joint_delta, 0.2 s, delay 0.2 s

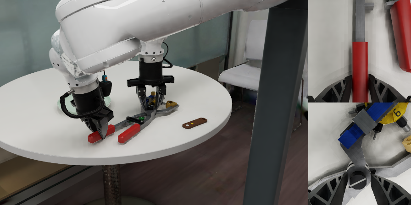R joints 19 -93 -59 -87 -136 -6 -37, 388 -13 34, 0 0 -100, -64 -77 0, 36. L joints 29 -39 -6 -85 -10 26 -60, 419 191 20, -1 -25 -97, -100 5 0, 20. Camera -180 770 465, 53 -75 -39, -82 -58 0

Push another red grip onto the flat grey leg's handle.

R500500500500500500500464 L501482499488498521508480
